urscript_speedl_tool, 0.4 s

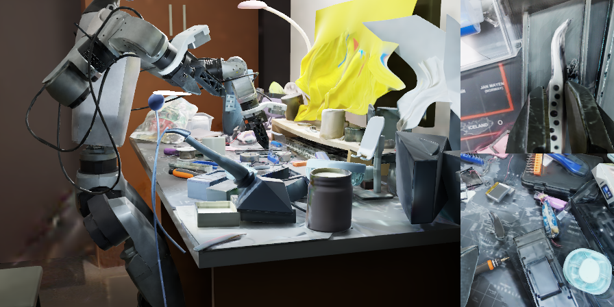R -41 74 1074, 66 59 47, 57 2 -82, 82. L 92 252 1503, 35 94 1, 5 -1 -100, 9. Camera 273, 0 18 98, 100 1 0

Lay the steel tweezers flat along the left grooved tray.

speedl(in_tool([0.000, 0.000, 0.000, 0.00, 0.00, 0.00]), a=5) # right
rq_move(0) # right
speedl(in_tool([-0.003, 0.001, 0.000, 0.00, -0.01, 0.00]), a=5) # left
rq_move(255) # left
